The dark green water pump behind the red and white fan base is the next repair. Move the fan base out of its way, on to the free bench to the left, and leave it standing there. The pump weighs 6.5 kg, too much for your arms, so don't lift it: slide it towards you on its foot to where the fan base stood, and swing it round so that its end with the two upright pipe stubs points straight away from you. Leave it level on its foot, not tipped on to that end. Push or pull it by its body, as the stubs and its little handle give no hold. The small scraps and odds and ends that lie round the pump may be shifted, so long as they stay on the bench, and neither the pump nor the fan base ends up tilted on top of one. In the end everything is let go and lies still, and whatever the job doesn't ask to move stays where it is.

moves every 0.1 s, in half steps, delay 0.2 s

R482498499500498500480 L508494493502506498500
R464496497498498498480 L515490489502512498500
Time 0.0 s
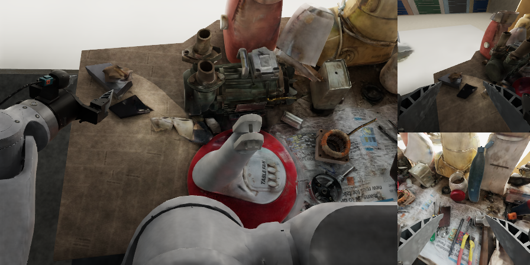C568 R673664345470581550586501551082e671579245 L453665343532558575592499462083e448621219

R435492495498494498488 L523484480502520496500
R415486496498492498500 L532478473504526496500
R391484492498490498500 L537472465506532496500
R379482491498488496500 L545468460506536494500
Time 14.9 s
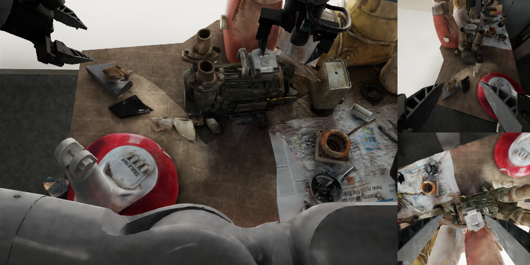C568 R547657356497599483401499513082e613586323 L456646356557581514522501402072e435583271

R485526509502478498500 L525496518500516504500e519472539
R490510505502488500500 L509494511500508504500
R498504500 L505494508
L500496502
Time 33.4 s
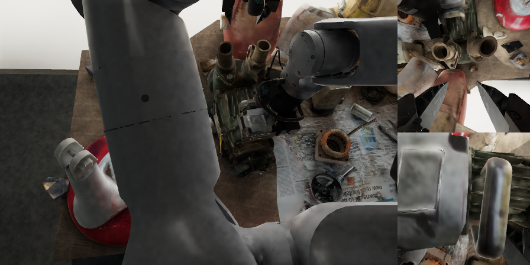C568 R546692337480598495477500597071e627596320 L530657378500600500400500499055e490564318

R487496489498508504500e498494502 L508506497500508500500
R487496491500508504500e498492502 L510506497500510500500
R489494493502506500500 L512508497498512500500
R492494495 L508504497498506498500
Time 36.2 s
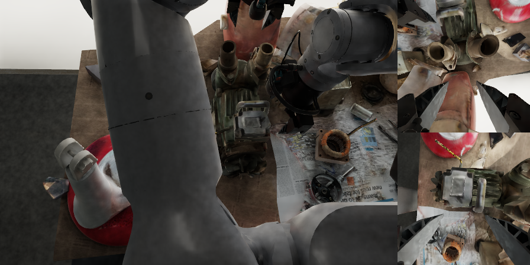C568 R547669332478598496490501599082e629579318 L533659378500600500401500510055e491566319

R402476479504506494500e394456526 L489538491
R412520483503504492495 L497546490
R429552489504502494494 L495550492
R459568487e435520515 L495546492e512510505
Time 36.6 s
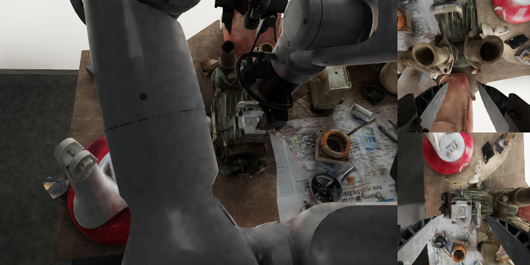C568 R530663330481598500495499600080e617575321 L531666377500600500400500508055e489568319

R479566490e450504506 L497538492e514504503
R498550502 L495522490
R498534500 L497512486
R500518500e482490499 L497506490
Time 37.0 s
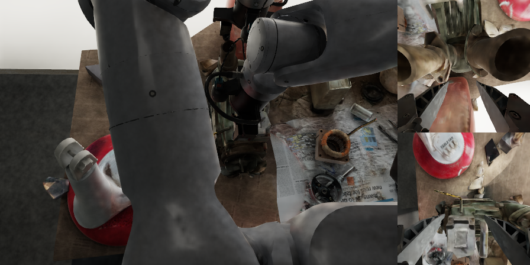C568 R524675328482598499496500600077e606577323 L531674375500600500400500508055e490570320

R502508500e486484497 L496500498
R502500504 L496498502
L496498502
L494498504
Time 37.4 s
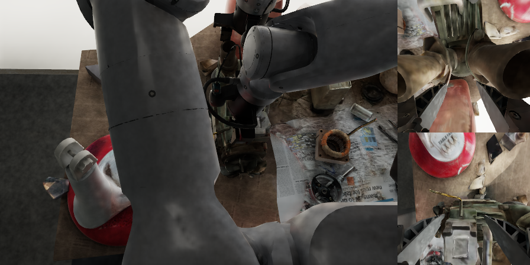C568 R523677328482598499496500600077e604576324 L531675373500600499400500508055e490570320

R504500504 L494498504
R504500504 L496498502
hold
hold
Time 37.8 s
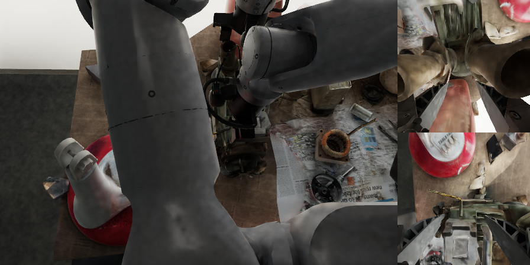C568 R524677328482598499496500600077e604576323 L530674374500600500400500508055e490570320

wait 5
R499500490500500500494 L501502488
R501500482500500500494 L502502476
R500500480e481472493 L500500478
R498500476e475462492 L500502472
R502500468 L501506462
R500500470 L503508466494502500500e506484496
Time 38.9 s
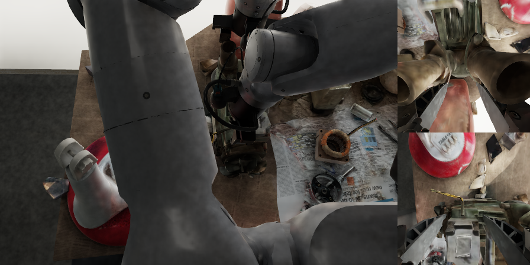C568 R524677327482598501497499600071e603573323 L530673372500600502400500506055e488568319

R500502468e479476494 L503510464494504500500e508484497
R499502466e475470490 L501510464496504502500
R503502462 L503510458494504500500
R503502460 L505510456492502501500
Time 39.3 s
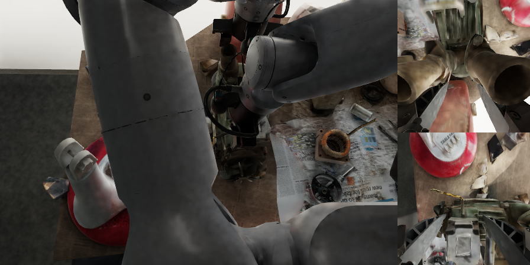C568 R524677324482598501497498600072e600569322 L531673369500600503400500506055e488565318

R501502460 L503510456494502500500
R501502458e481482493 L505510456494504500500
R501502458e479478492 L504510454492504501500
R503502460 L505510456494502500500
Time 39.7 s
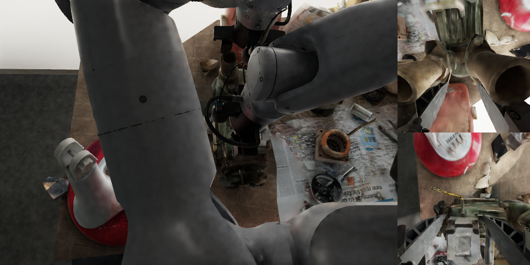C568 R524677319482598501498498600072e599566321 L531673364500600503400500506055e486563317

R503502462 L503510458
R503502460 L503510458494502500500
R503502458 L504510454492504501500
R501500458 L504510454492504501500
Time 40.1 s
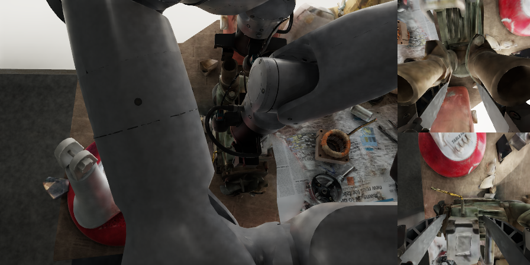C568 R525677315482598502497498600072e597563320 L531673359500600503400500506055e485561316

R501500458e486490495 L503510456494502500500
R501502458e486490495 L503510456494502500500
R503502458 L503508456494502500500
R503502460 L503508456494504500500
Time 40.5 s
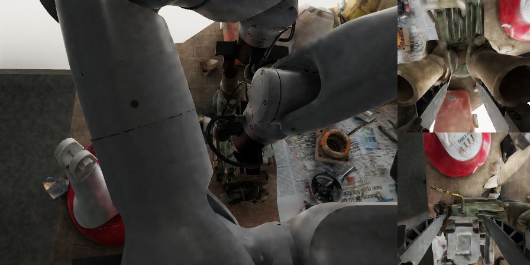C568 R525677310482598502497498600072e596563319 L532673355500600503400500506055e484560315

R503502458 L502508454492504501500
R503502460 L503508456492502501500
R501500466 L501508464494502500500
R502500468 L501508464494502500500
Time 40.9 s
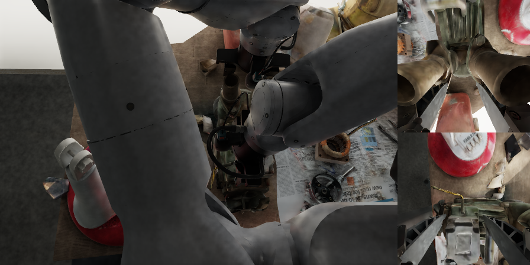C568 R525677306482598502497498600072e595562319 L532673351500600503400500506055e483559314

R502500468 L501508464494502500500
R501502466 L503508464494502500500
R501502466 L503510464494504500500
R502500468 L501508466494504500500
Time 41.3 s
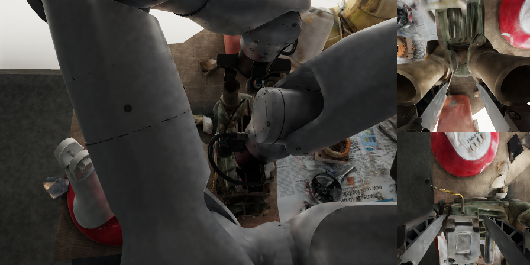C568 R526677304482598502497498600072e594562319 L532673348500600503400500506055e483558313

R502500468 L501508464492502501500
R502500470 L502508468492502501500
R502502472 L502508470494502500500
R502502472 L502508468
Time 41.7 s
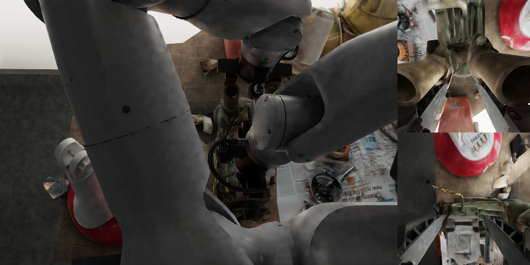C568 R526677301482598502497498600072e594562319 L533673346500600502400500506055e482558313

R502502468 L501508466494502500500
R502502468 L501508466494502500500
R502500470 L502508468494504500500
R502500472 L502508468492504501500
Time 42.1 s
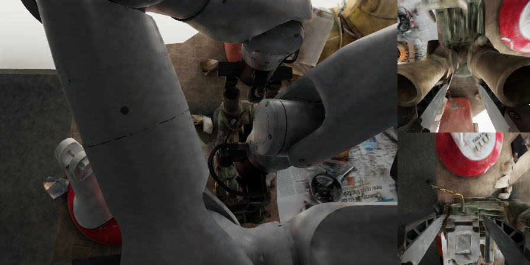C568 R526677299482598502497498600072e593562319 L533673344500600503400500506055e482557313

R502500472 L502508468492502501500
R502502470 L502508468494502502500
R502502472 L502508470494502500500
R502502472 L502508470494504500500
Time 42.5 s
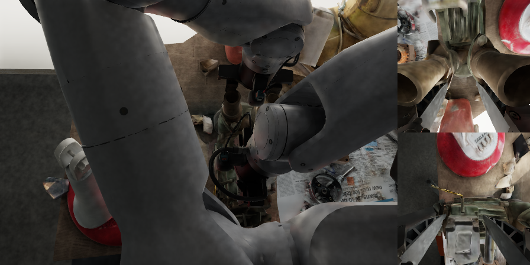C568 R526677298482598502497498600072e593562319 L533673343500600503400500506055e482557312

R502500470 L502508468494504500500
R502500474 L502508470494502500500
R502502476 L502508474492502501500
R502502480 L500506478494502500500
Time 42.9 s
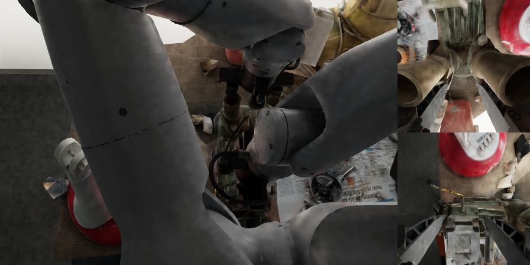C568 R526677296482598502497498600072e592562319 L533674341500600503400500506055e482557312

R503502482 L500506478494502500500
R503502482 L500508480494502500500
R503502482 L500508480494502500500
R503502482 L500506480494502500500
R503502482 L500506480494502500500
R503500484 L500508480494502500500
R503500484 L500508480494502500500
R503502482 L500506480494502500500
R503502482 L500506480494502500500
R503500484 L500508480494502500500
R503500484 L500508480494502500500
R503502484 L500506480494502500500
R500500494496498498511 L500504498494502500500
R498500506496498498511 L499504516494502500500
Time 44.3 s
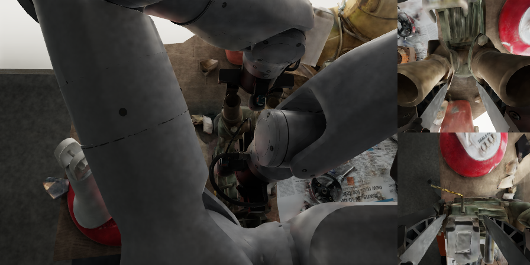C568 R526677296482598502497498600072e592561319 L533674341500600503400500506055e482557312

R501486510500498500506 L500498520
R501472512 L501490518
R507446508 L502478520
R511430507 L502470530
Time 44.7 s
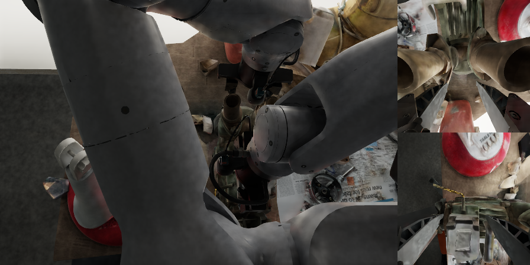C568 R527675296483599499495500600082e595559318 L533673343500600500400500507055e482557313

R535426517 L497460536
R560430525 L493452537
R579442532 L487446535
R585454534 L482446531
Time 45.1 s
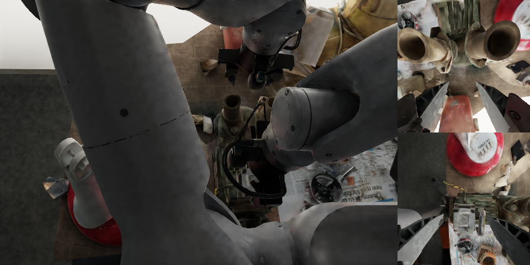C568 R534662297484599498494501600082e606552313 L532666349500600499400500507055e482555311

R591464531e608472446 L480448528
R593468531e603474434 L480446526
R581472530 L482452523
R566476525 L486460521
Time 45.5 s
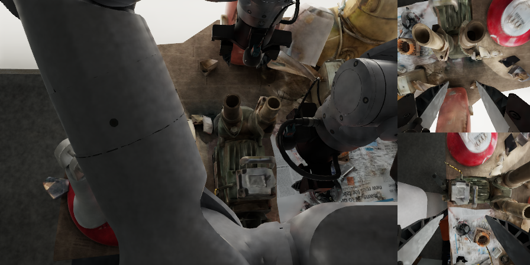C568 R552654302483599498493500600082e626547304 L528656354500600499400500507055e480551308

R546482519e542484451 L489472513
R533486515e521476458 L493480511
R519492513 L496490504
R507496508 L498496502
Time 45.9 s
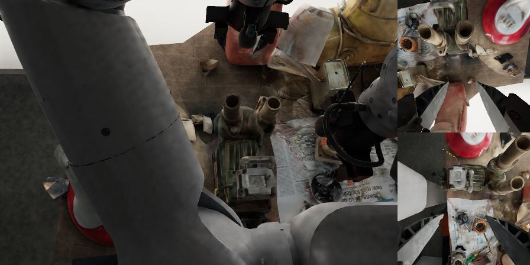C568 R563651305483598499495500600082e637545295 L526650357500600500400500507055e479549306

R500498504
R500498504
hold
R500500504
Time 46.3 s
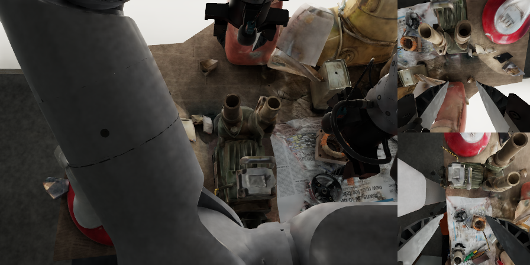C568 R563651305483598499495500600082e638543293 L526649357500600500400500507055e478549306

hold
hold
hold
hold
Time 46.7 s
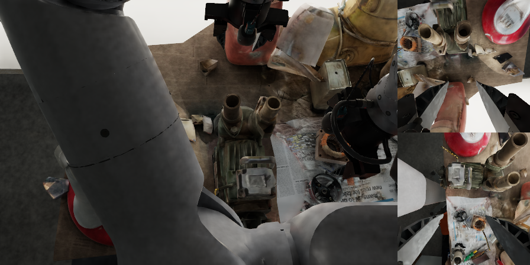C568 R563651305483598499495500600082e638543293 L525649357500600500400500507055e478549306

hold
hold
hold
hold
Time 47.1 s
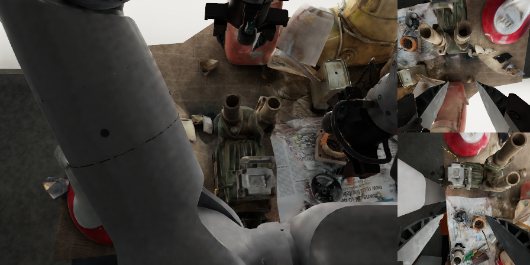C568 R563651305482598500495500600082e638543293 L525649357500600500400500507055e478549306

hold
hold
hold
hold
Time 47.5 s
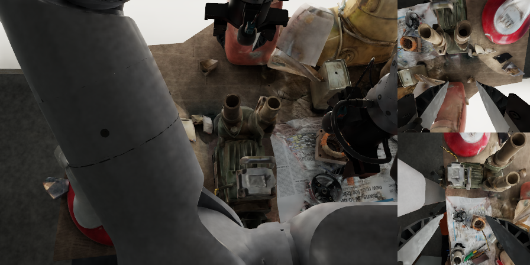C568 R563651305482598500495499600082e638543293 L525649357500600500400500507055e478549306

done
